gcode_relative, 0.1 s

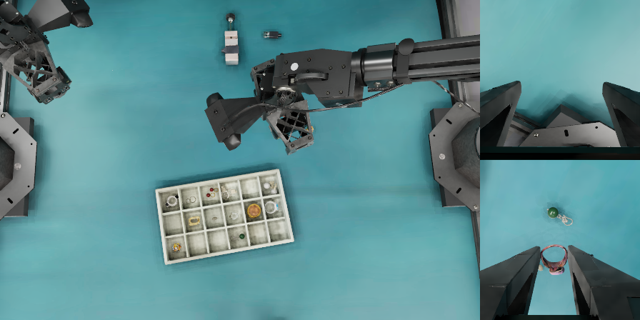R 67 -84 58, -1 -3 -100, 93 38 -2, 19. L 139 314 109, -1 1 -100, -81 -59 0, 63. Camera -152 -8 794, 20 0 -98, -2 -100 0

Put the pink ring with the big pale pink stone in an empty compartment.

T1 G91 G1 X-12.3 Y6.3 Z-0.1 A0.0 B0.0 C-1.4 S8.1
T2 G91 G1 X0.0 Y0.0 Z0.0 A0.0 B0.0 C0.0 S63.5
